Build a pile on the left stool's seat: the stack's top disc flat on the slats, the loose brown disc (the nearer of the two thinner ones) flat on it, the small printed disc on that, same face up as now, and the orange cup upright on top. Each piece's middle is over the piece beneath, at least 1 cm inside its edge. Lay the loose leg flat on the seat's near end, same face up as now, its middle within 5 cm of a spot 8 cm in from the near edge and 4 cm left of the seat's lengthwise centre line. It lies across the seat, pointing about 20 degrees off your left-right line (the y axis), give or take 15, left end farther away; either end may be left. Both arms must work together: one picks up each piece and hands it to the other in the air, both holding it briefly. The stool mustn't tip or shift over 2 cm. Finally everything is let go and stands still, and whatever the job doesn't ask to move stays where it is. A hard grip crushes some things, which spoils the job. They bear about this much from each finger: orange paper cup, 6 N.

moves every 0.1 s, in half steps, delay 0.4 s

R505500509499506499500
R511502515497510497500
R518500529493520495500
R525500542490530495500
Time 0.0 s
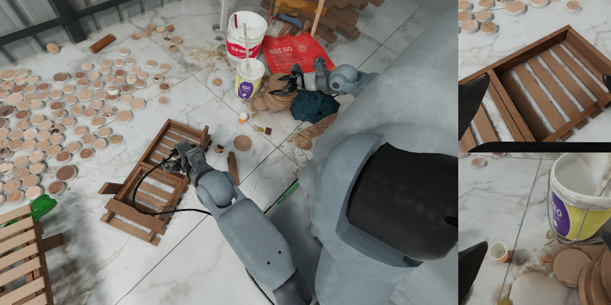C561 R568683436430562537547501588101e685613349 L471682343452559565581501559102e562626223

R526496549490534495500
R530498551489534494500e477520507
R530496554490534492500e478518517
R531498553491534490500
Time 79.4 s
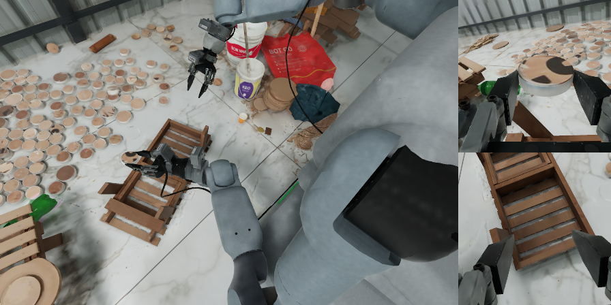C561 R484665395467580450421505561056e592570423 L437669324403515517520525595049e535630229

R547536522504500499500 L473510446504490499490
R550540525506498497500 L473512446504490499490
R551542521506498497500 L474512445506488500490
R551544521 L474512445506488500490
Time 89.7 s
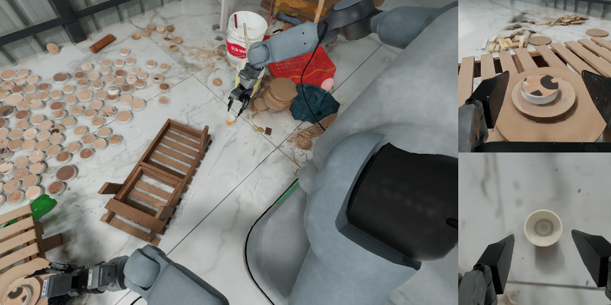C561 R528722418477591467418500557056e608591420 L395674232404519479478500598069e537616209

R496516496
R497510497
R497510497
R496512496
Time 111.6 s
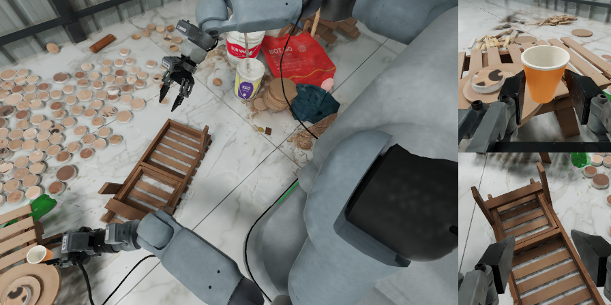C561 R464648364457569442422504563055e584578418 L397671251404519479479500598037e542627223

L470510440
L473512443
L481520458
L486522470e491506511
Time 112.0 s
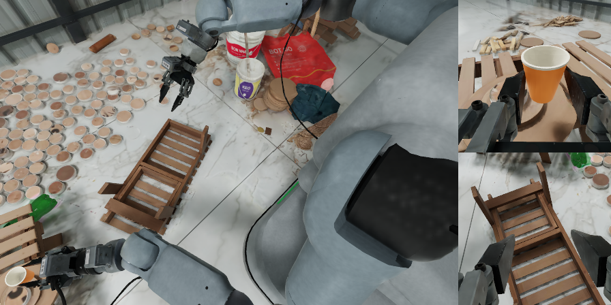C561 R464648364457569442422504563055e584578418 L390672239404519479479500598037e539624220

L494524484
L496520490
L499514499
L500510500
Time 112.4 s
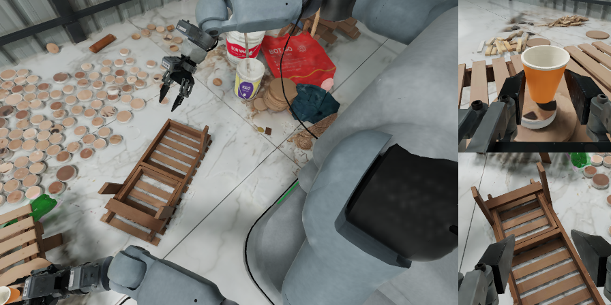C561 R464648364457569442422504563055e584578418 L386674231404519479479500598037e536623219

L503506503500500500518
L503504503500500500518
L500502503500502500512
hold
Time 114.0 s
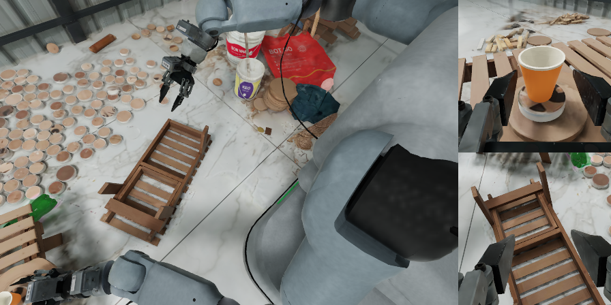C561 R464648364457569442422504563055e584578418 L387678230404519479479500598054e538624219

L545450511
L539444510
L539446510
L528458507
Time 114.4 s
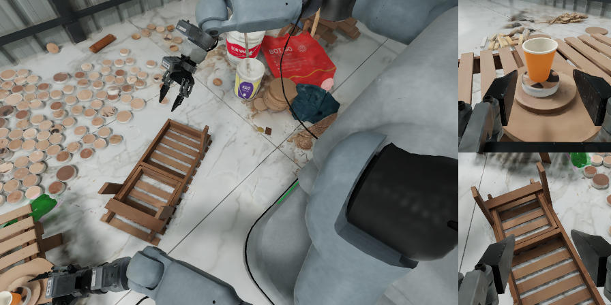C561 R464648364457569442422504563055e584578418 L399674233404520479479501598054e547622216

L518470505
L508484500
L503494500
hold
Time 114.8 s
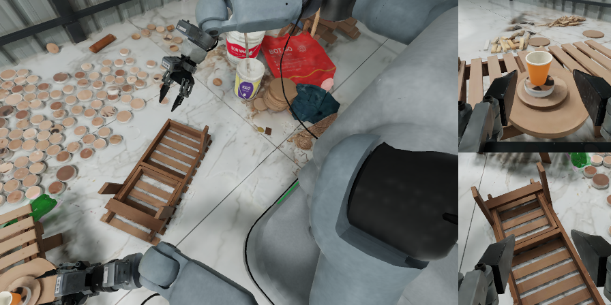C561 R464648364457569442422504563055e584578418 L406665235404519480479500598054e554619212

hold
hold
hold
hold
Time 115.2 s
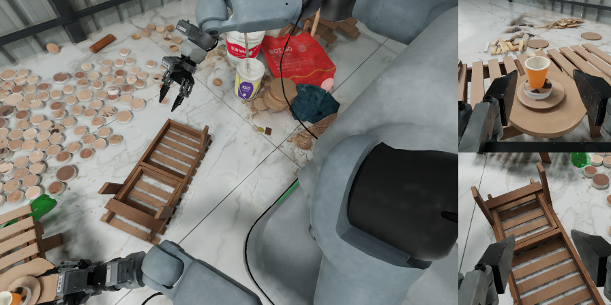C561 R464648364457569442422504563055e584578418 L407663235404519480479500598054e555618211

hold
hold
hold
hold
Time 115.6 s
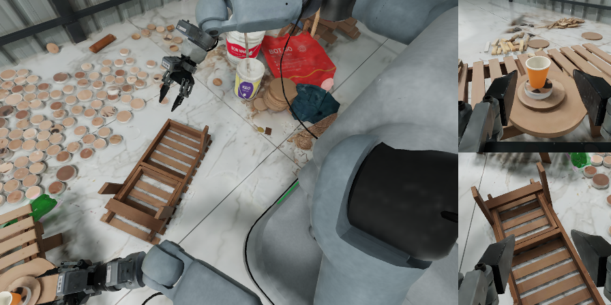C561 R464648364457569442422504563055e584578418 L407663235404519479479500598054e555618211

hold
hold
hold
hold
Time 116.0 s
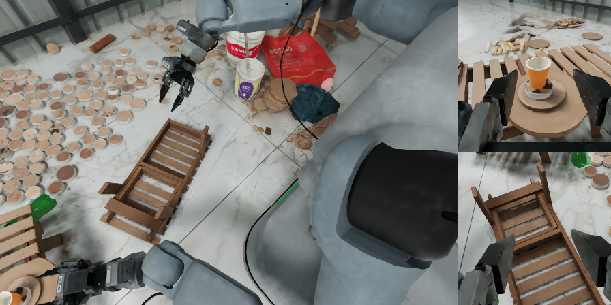C561 R464648364457569442422504563055e584578418 L407663235404519479479500598054e555618211

done
